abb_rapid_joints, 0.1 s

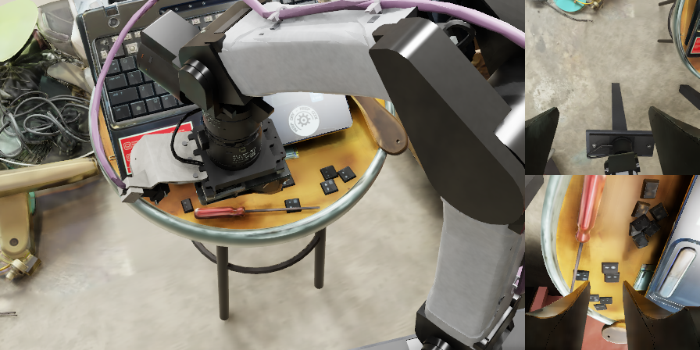R joints 36 101 62 -50 1 -60, 252 -88 38, 3 1 -100, 99 11 3, 30. L joints 12 86 110 -87 5 9, 277 280 317, 47 2 -88, 3 -100 0, 87. Camera -120 4 713, 48 -12 -87, -23 -97 0
T_ROB_R: MoveAbsJ [35.8,100.9,62.1,-49.8,0.6,-60.5], vmax, fine, tool0;
T_ROB_R: g_MoveTo 30.4;
T_ROB_L: MoveAbsJ [11.9,85.9,110.4,-86.7,4.7,9.1], vmax, fine, tool0;
T_ROB_L: g_MoveTo 87.0;

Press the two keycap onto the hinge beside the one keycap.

T_ROB_R: MoveAbsJ [35.1,102.6,62.3,-48.0,0.2,-62.2], vmax, fine, tool0;
T_ROB_R: g_MoveTo 30.7;
